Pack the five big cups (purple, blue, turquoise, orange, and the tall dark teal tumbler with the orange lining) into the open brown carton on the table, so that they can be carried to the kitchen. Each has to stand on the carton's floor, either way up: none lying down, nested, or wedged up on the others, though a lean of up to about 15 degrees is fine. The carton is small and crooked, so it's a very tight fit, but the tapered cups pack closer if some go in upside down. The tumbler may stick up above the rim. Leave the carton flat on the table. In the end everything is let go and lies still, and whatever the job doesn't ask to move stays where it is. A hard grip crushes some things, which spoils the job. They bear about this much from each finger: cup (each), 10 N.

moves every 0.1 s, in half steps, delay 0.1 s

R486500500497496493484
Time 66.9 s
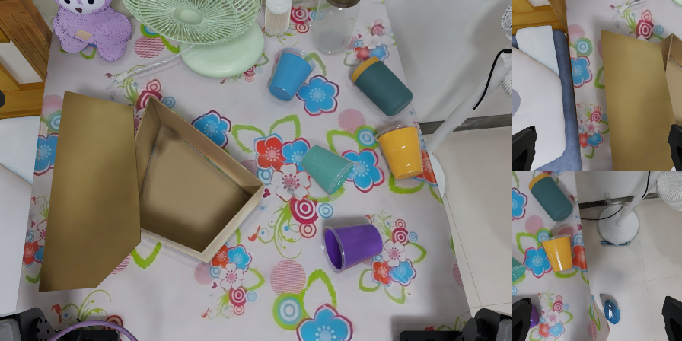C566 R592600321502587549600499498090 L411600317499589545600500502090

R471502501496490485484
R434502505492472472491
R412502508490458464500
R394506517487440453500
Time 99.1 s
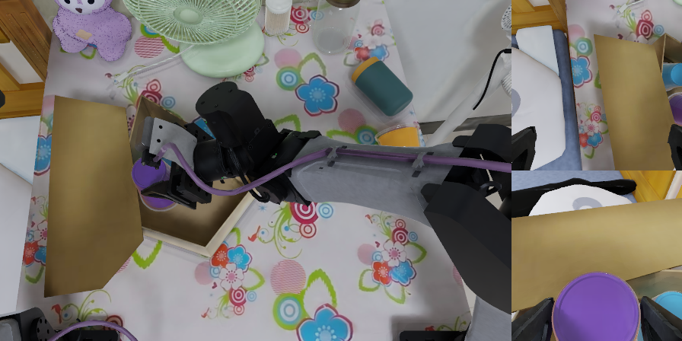C566 R458643314411546504504500600058 L411600317499590545600500502090

R501548496496506497500
R503542496496506497500
R503538496496506497500
R505540495496504497500
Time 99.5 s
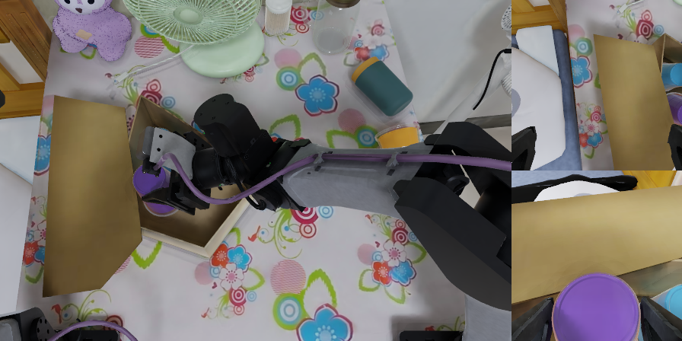C566 R457649314411546504504500600058 L411600317499590545600500502090

R507544493497504495500
R510548491495504493500
R510538491495504495500
R511528494497504495500
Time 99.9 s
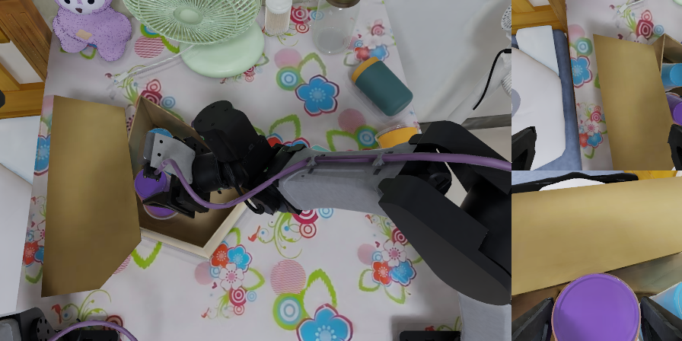C566 R457653314411546503504500600058 L411600317499590545600500502090

R511522496497506495500
R511520496497506495500
R511520496497506495500
R511520496497506495500
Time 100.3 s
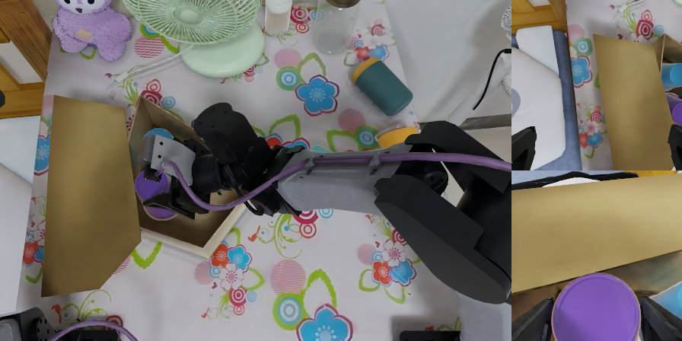C566 R457653313411546504504500600058 L411600317499590545600500502090

R509516497497504495500
R506508501
R504502503
hold
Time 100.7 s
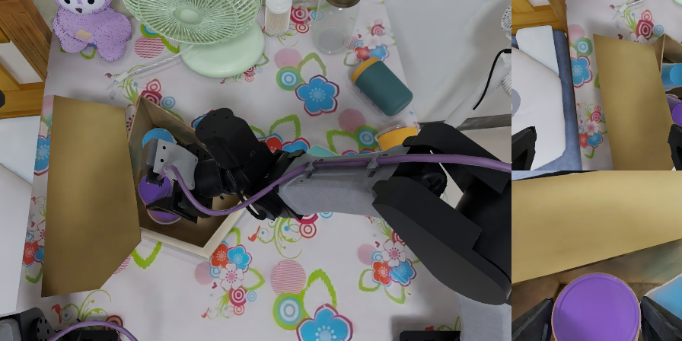C566 R458655313412548504506501600058 L411600317499590545600500502090

hold
hold
hold
R500500500500500500511
R500500500500500500511
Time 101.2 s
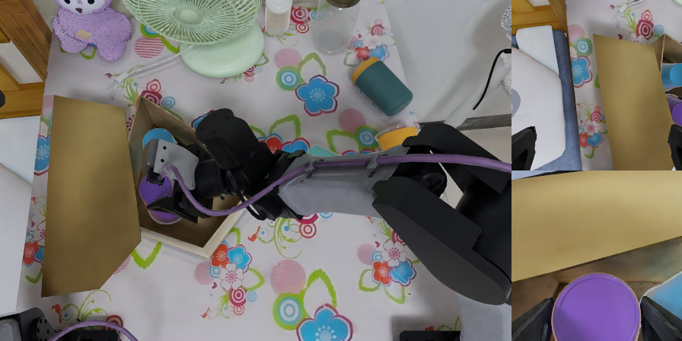C566 R458656313412548505506501600060 L411600317499590545600500502090

R500500500500500500507
hold
hold
hold
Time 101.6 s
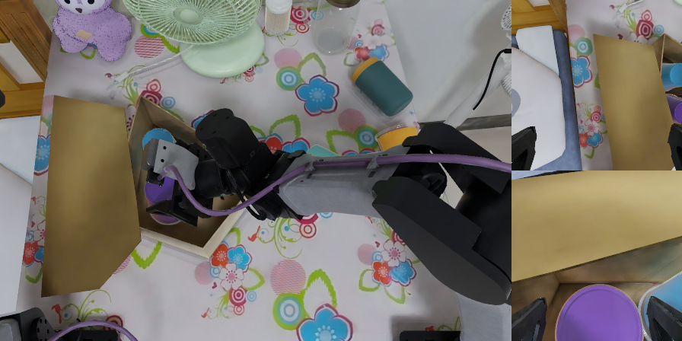C566 R458656313412548505506501600069 L411600317499590545600500502090

R508484499
R517468497
R527454496498500498500
R531434497498500498500
R550424504495506493500
R572430508488512486500
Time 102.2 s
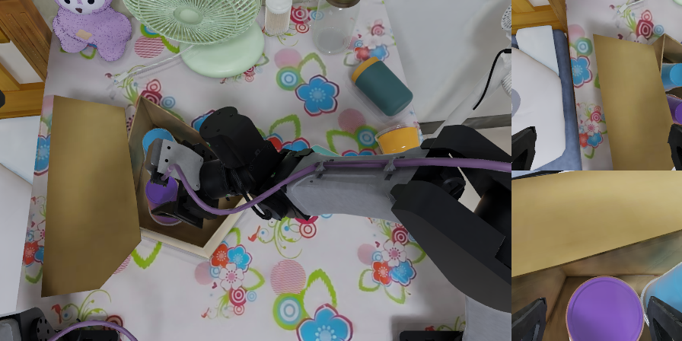C566 R461652312414550504507503600069 L411600317499590545600500502090

R613458518478524474500
R641482527470534463500
R663502533461544453500
R669508532456548446500
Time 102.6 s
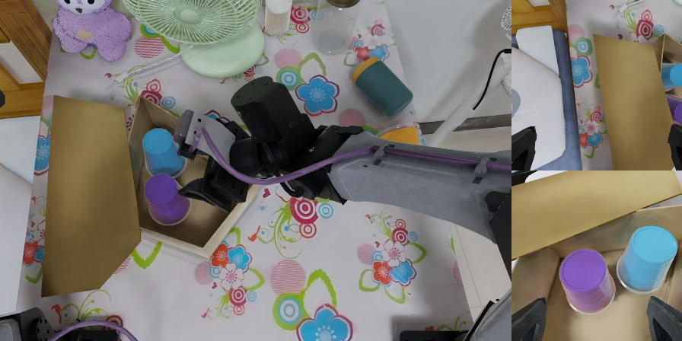C566 R476644317420559511520510597069 L411600317499590545600500502090

R668508525452552444500
R664498523453554442500
R660486526454556444500
R662480524454556444500
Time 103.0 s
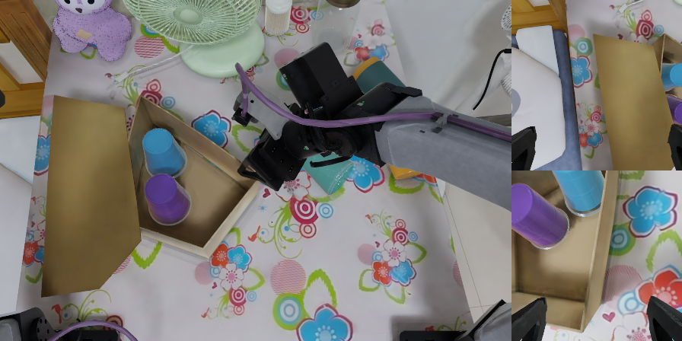C566 R501647325442580515550520584069 L411600317499590545600500502090

R662484522454556444500
R663496521453556442500
R664514515451554441500
R664522511449552443500
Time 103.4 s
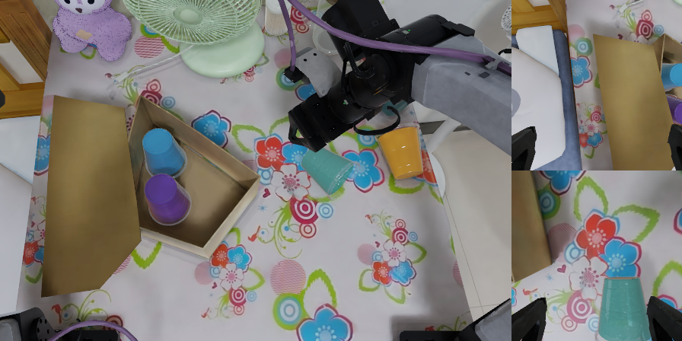C566 R524643335467593514577518561069 L411600317499590545600500502090

R664518513452548448500
R659512518457544452500
R645510518464536462500
R630508513469530469500
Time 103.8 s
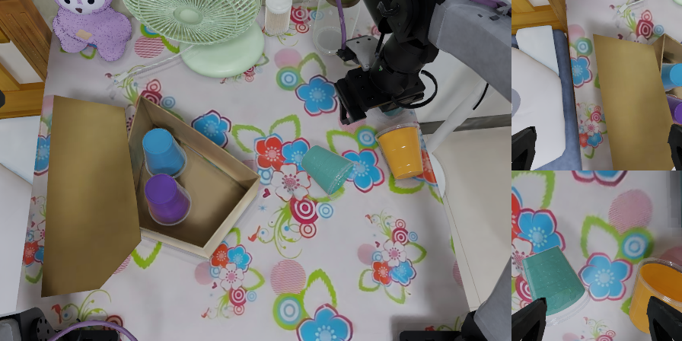C566 R548647343491600501593508535069 L411600317499590545600500502090

R596504506475520478500
R569500501480512485500
R538494490485506490500
R519492483487500494500
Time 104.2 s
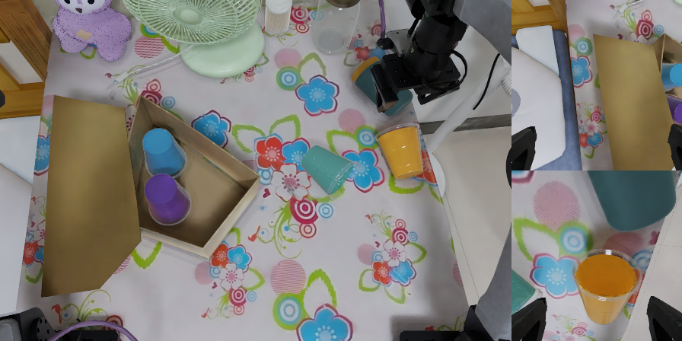C566 R563649349500600494597501522069 L411600317499590545600500502090

R509492479488498496500
R507492481490498496500
R507492483490498496500
R507492483490498496500
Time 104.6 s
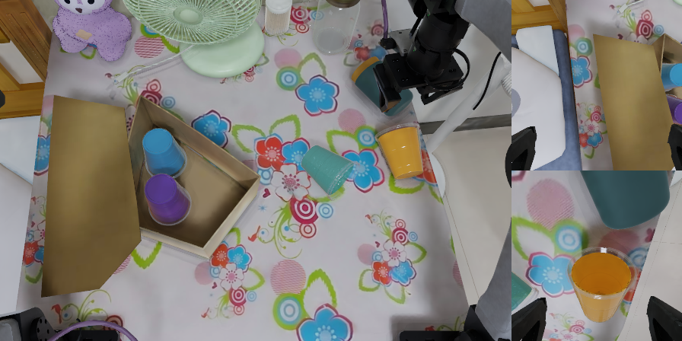C566 R564649348501600493598500522069 L411600317499590545600500502090

R507494485492500497500
R504498488494500499500
R504500490
R503500496
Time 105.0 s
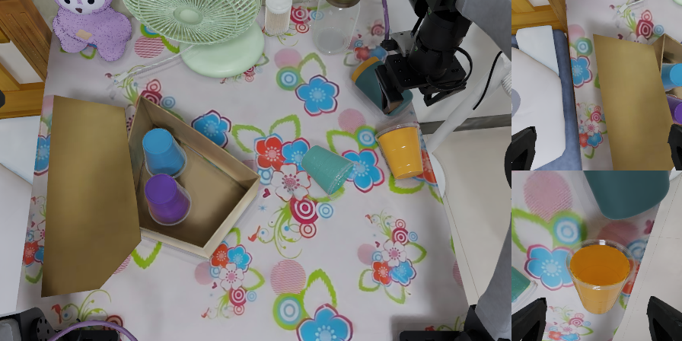C566 R564648347502599490598500522069 L411600317499590545600500502090

hold
hold
hold
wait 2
R500518502494502499520
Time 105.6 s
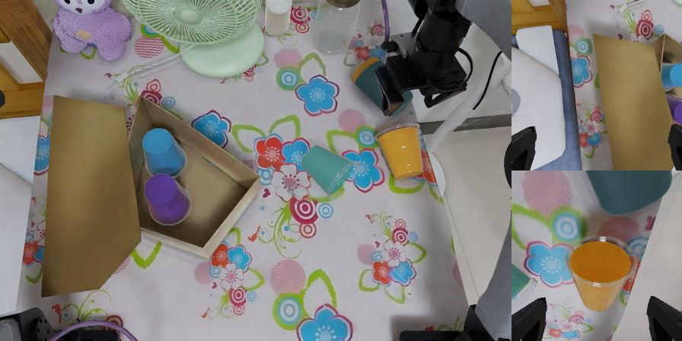C566 R564648346503599489598500522069 L411600317499590545600500502090

R502538502490506496520
R504564501485508495511
R505582497483508495500
R504576499487508496500
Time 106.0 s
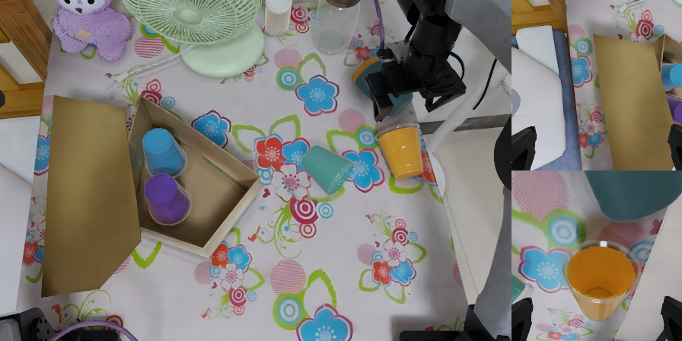C566 R564654346504598483598500522089 L411600317499590545600500502090

R504564499492506497500
R505548495494506497500
R506540491494504497500
R505530493496504497500
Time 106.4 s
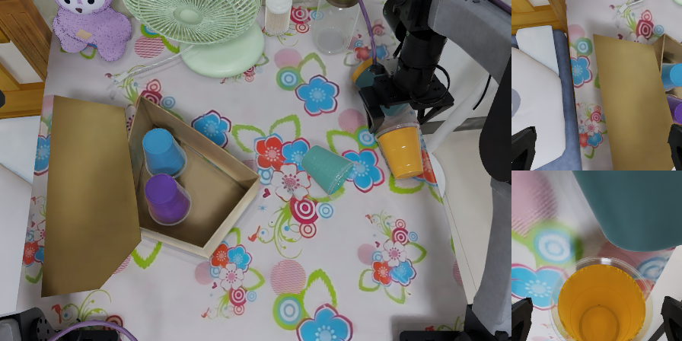C566 R564663346504597478598500521089 L411600317499590545600500502090

R505522493
R505514493
R505512495
R505512493
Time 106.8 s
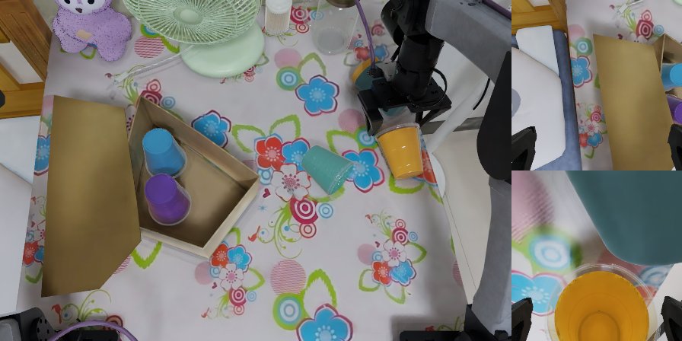C566 R565665346505597477598500521089 L411600317499590545600500502090

R503508494
R503504496
hold
hold
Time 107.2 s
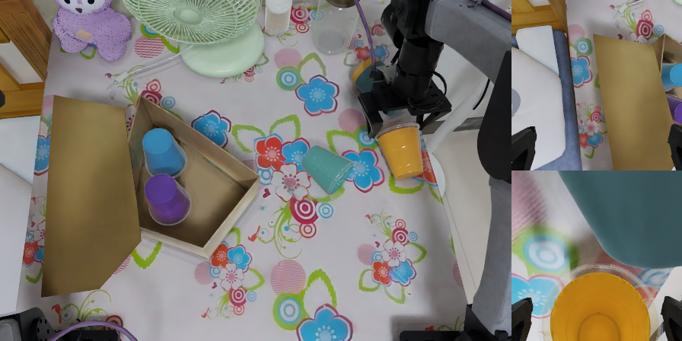C566 R565667345505597476598500519089 L411600317499590545600500502090

hold
hold
hold
R500500500500500500490
R500500500500500500490
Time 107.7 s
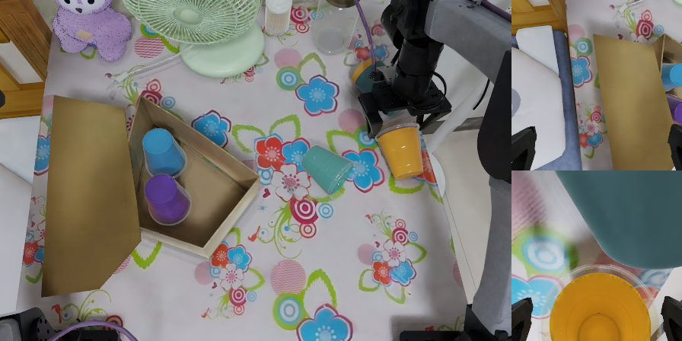C566 R565667345505597476598499519087 L411600317499590545600500502090

R500500500500500500494
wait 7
R499476492498500500500
R500452486496502499500
R492424474
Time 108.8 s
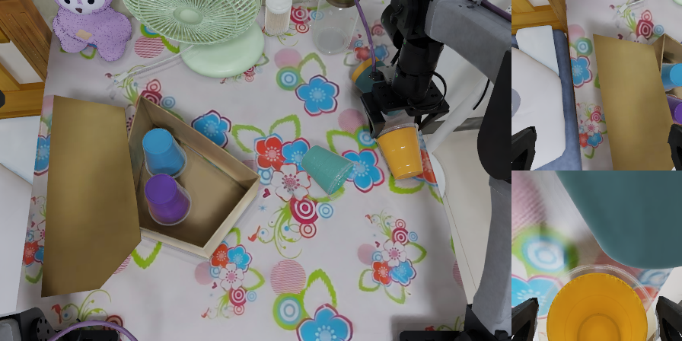C566 R565667345505597476598499519080 L411600317499590545600500502090

R484400471
R482400477504500503500
R479404482508498503500
R480428489508498503500
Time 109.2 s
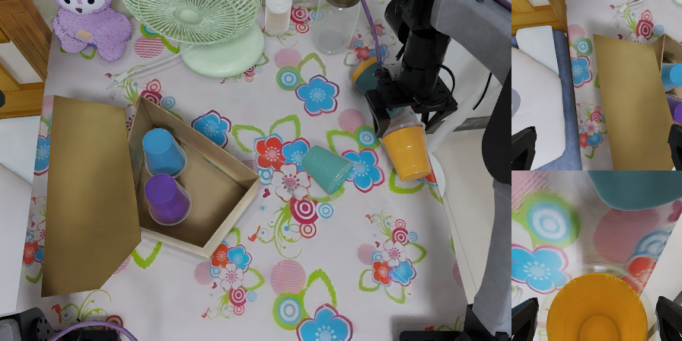C566 R565659342506596473598499517080 L411600317499590545600500502090

R485450491506498503500
R489462494
R490464496506500503500
R490464496506500503500
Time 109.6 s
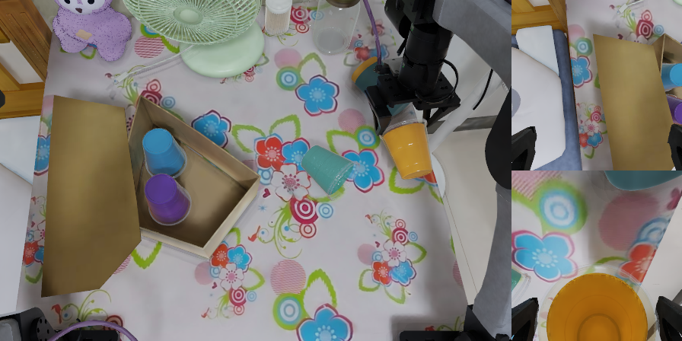C566 R564656341506596473598499518080 L411600317499590545600500502090

R490464496506498503500
R490468498506498503500
R492476501
R493488503
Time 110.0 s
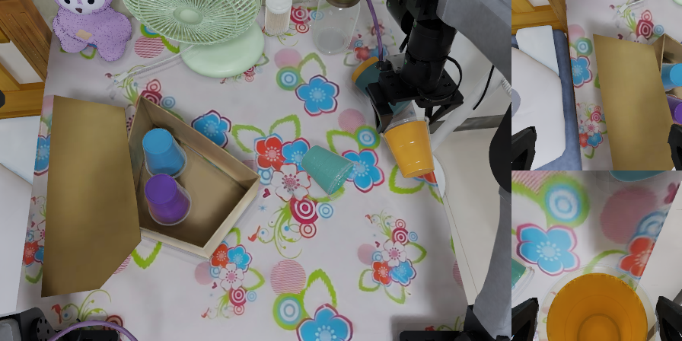C566 R564652340506597475598499518080 L411600317499590545600500502090

hold
hold
R500504500
R500504500
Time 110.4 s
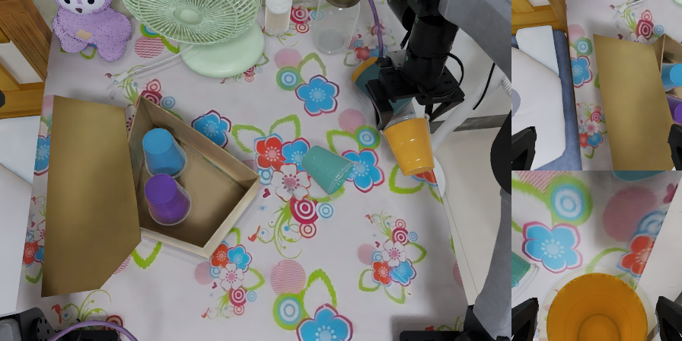C566 R563651340505597476598499518080 L411600317499590545600500502090

R500504500
R500504502
R500504502
R500504502
R500504500
R500504502
R500504502
R500504500
R500504502
R500504500
R500504500
R500504500
R484490499508504501500
R466474496518508501500
R436454485532510503500
R413432476544514503500
R395416471558516505500
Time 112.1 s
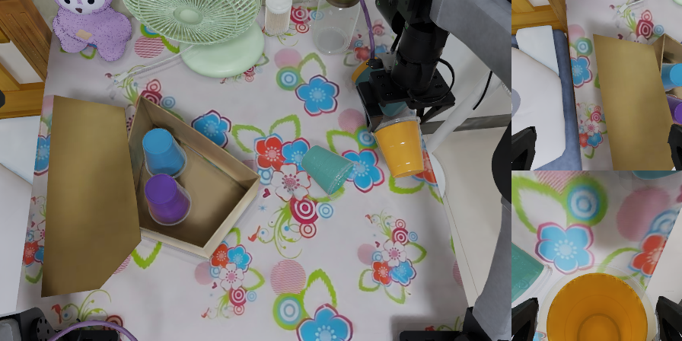C566 R557649338505598482598498517080 L411600317499590545600500502090

R389412472568520507500
R391416472574522508500
R396418477580526507500
R399422484584528506500
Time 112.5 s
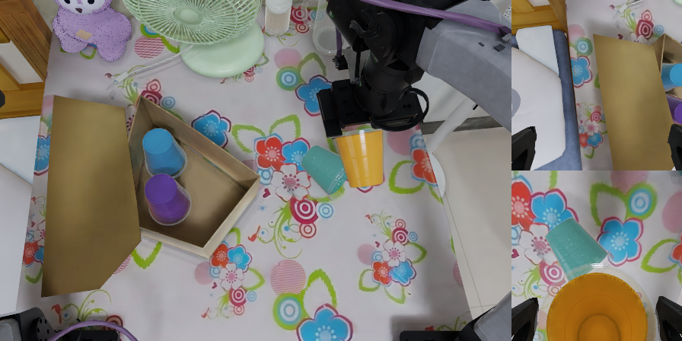C566 R537635328501599512599497516080 L411600317499590545600500502090

R399422488588530506500
R393426497590530509500
R386426506593530513500
R377436518592528517500
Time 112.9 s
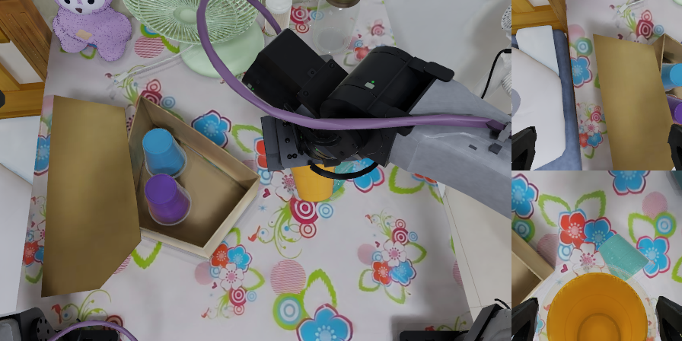C566 R517625319499588547599494512080 L411600317499590545600500502090

R370448529590526519500
R363478545585524516500
R357488556580522517500
R371492558570518518500
